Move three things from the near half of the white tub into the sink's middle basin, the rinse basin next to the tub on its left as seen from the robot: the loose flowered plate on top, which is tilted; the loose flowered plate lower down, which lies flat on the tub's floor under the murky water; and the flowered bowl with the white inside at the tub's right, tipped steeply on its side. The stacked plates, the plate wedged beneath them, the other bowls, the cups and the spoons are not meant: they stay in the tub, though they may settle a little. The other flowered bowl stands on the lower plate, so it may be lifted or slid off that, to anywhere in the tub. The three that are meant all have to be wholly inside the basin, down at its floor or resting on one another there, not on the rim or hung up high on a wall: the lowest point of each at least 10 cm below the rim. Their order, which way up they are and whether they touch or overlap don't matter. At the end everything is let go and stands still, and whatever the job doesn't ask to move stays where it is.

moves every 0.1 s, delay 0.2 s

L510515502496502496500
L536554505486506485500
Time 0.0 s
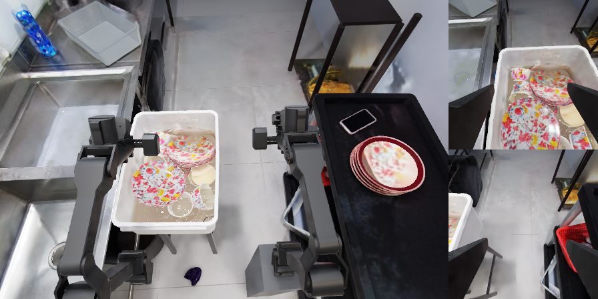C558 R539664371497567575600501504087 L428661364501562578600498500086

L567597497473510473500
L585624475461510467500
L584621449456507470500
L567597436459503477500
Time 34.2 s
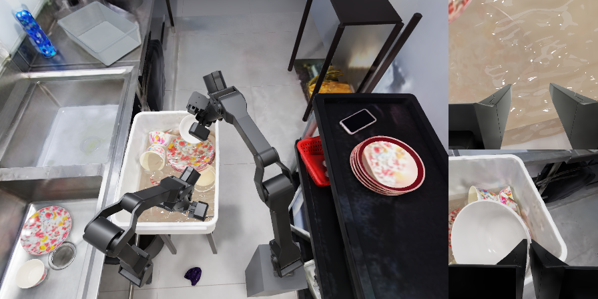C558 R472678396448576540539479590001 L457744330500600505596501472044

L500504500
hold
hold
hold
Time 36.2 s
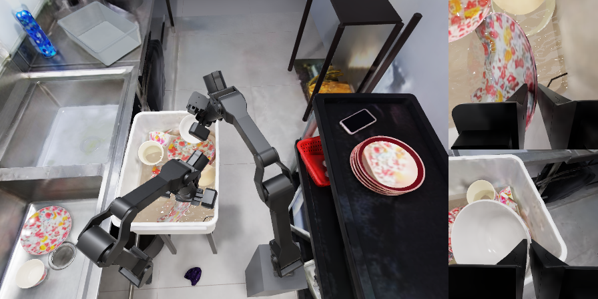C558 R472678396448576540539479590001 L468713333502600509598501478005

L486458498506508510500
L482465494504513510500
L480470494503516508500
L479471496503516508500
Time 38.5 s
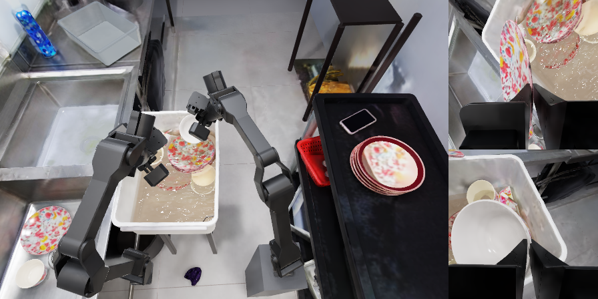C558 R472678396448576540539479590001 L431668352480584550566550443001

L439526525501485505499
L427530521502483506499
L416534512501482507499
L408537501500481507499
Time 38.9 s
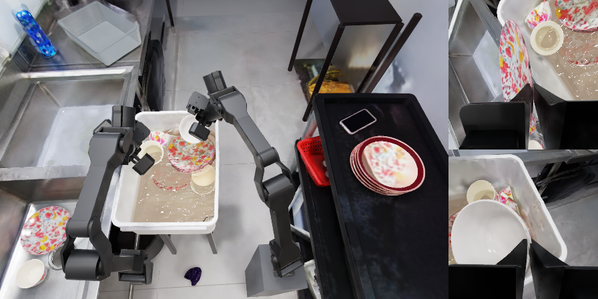C558 R472678396448576540539479590001 L409678363465581546572555458001

L404539487499479507499
L404540474498479507499
L408540461498480507499
L415538450498480507499
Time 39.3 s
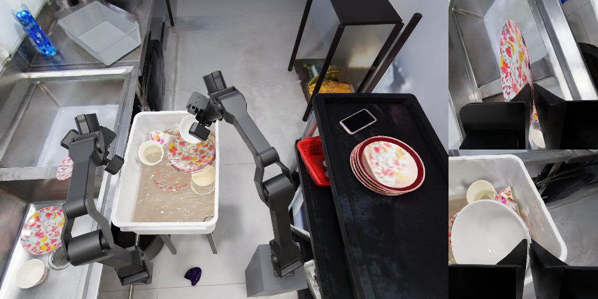C558 R472678396448576540539479590001 L372694362446577534575562478001

L426535444497481506499
L438532441496483505499
L450527443497486504499
L463522450497488504499
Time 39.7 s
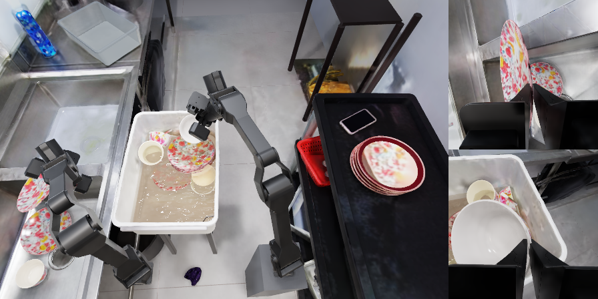C558 R472678396448576540539479590001 L340709342433573515573568496001

L476516461498491503499
L487509478499495501499
L495504491
hold
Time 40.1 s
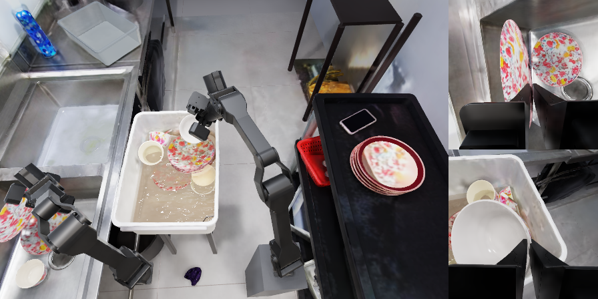C558 R472678396448576540539479590001 L328716327429570504570571503001

hold
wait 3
L496509500499502499499
L488532500498507497499
L480561498498513494499
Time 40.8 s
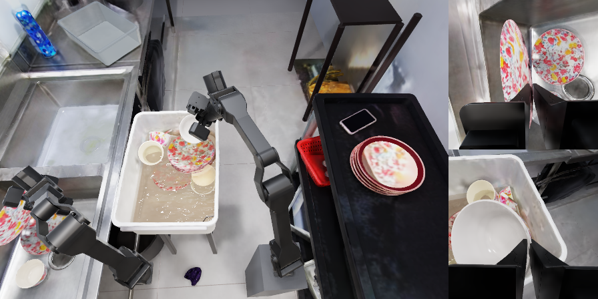C558 R472678396448576540539479590001 L328716327429571505571571503001

L479580495498518493499
L484582491499519494499
L492571489500517495499
L498546491500511497499
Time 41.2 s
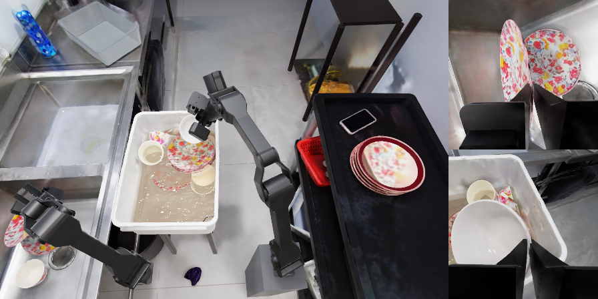C558 R472678396448576540539479590001 L321744325438577517575564485001

L500519497500505499499
L500504499
hold
hold
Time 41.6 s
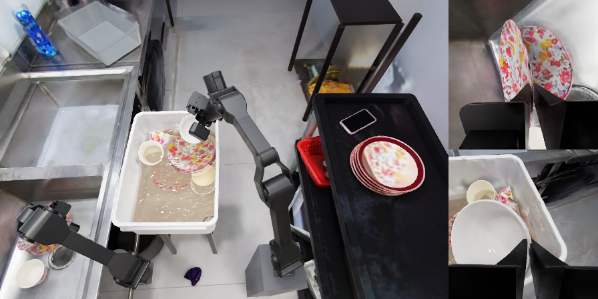C558 R472678396448576540539479590001 L320756322442578523575562478001

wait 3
L501514500500500498499
L505544500500500494499
L511567499500500491499
L512559498500500492498
L508530499500500496500
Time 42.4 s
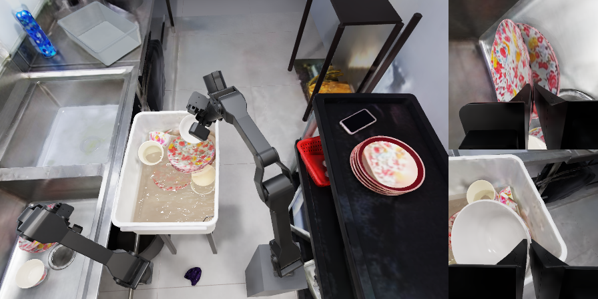C558 R472678396448576540539479590001 L322770322447581523579558478004

L502507500500500499495
L500500500500500500494
L500500499500500500494
hold
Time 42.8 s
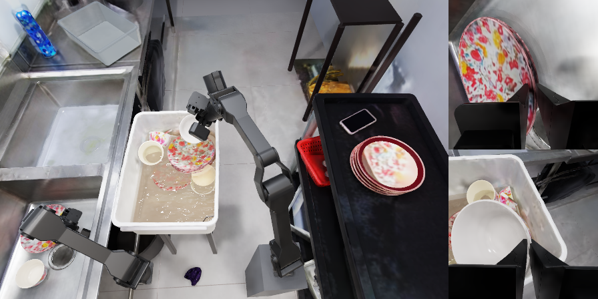C558 R472678396448576540539479590001 L324777321449583523581555478006

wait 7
R491517491495498498500
R470557466485491493500
R451604429474483487500
R450632394466478481500
R474583428478486487500
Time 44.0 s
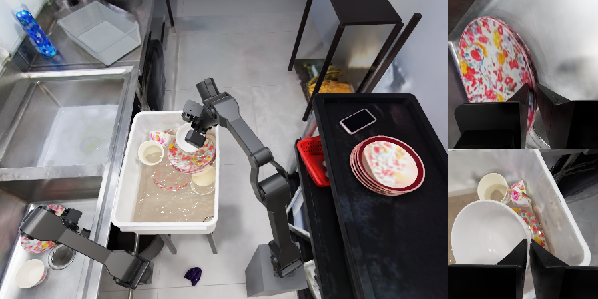C558 R462698384451585520528494596001 L324777321450583523581555478006

R488572424480487486500
R498571416480486484500
R502565420482487485500
R504527464492494493500
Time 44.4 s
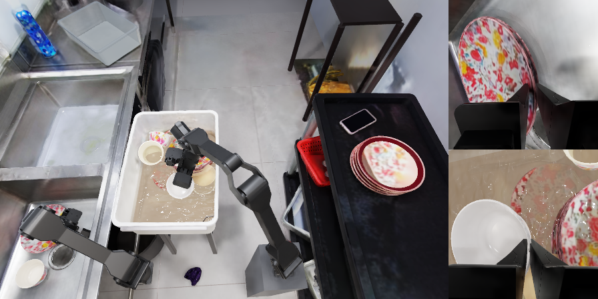C558 R452733349470593480508524597001 L324777321450583523581555478006

R501502497
hold
hold
hold
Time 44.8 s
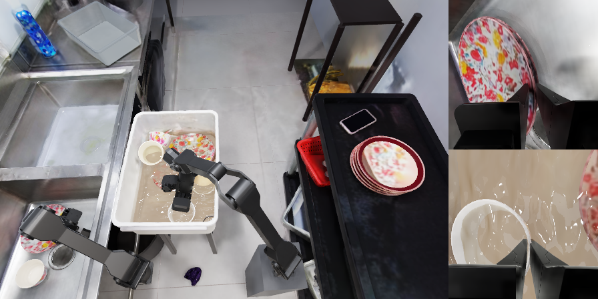C558 R453740340476593472505530595001 L324777321450583523581555478006

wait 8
R501496501500501500540 L504500500500500500540
R501493501500500500540 L507500499500500500540
R502490502500500501540 L509497500500499500537
R503488503500500501519 L509493501500499501516
R503487503 L508489500
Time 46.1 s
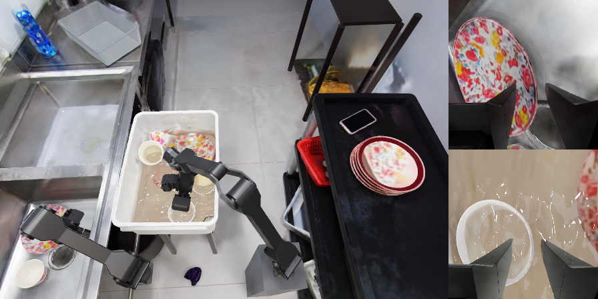C558 R453737340476593472505530595048 L326777321450584523581554478051

R502486503 L507487500
R502486503501501501500 L504486500
R502486503 L504487500
R504480503501501501500 L506474501500501500500
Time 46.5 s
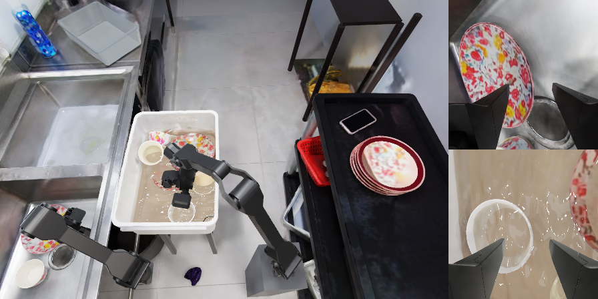C558 R454732341475593472505530595049 L330772321450583522581555478050

R504473504501500501500 L509462501
R504468505502501502500 L510457501
R504468505502501502500 L510457502500501500500
R503469505502501502500 L509457501
